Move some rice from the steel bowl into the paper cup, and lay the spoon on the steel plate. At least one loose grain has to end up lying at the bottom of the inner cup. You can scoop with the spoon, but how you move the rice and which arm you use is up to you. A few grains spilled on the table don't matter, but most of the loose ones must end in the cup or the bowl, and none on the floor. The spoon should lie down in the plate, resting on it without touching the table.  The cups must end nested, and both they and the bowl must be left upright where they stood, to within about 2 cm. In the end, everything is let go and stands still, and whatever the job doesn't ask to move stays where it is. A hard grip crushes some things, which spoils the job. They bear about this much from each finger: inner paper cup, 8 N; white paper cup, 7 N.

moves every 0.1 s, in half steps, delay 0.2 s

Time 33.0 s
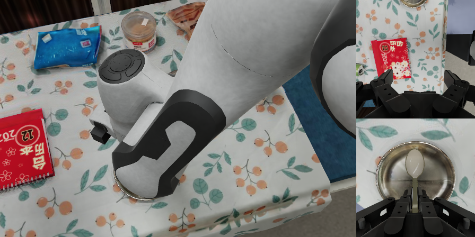C561 R490701330509599494548501588008e545548295 L428632314499600499522499403085e455547199

R502504499
R503504497
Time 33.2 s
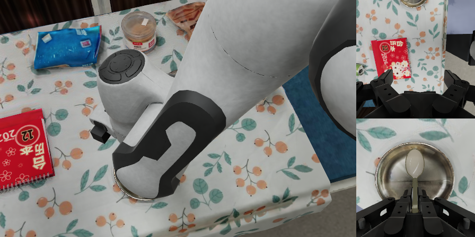C561 R490701330509599495549500587008e544548295 L428632314499600499522499403085e455547199

R505504497
R505502497
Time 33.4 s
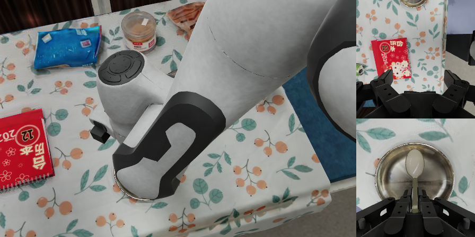C561 R490701330509599495549500587008e544548295 L428632314499600499522499403085e455547199

R505502497
R505500497
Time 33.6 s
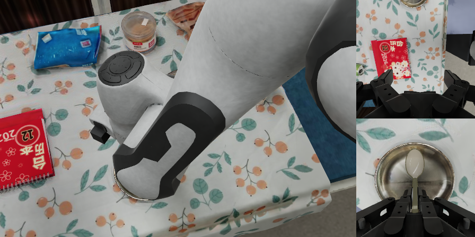C561 R490701330509599495549500587008e544548295 L428632314499600499522499403085e455547199

R503500497
R503500497500500500518
R503500497500500500518
R505500497500500500518
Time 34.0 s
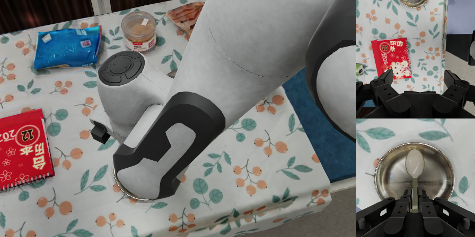C561 R490701330509599495549500587008e544548295 L428632314499600499522499403085e455547199

R505500497500500500508
R505500497
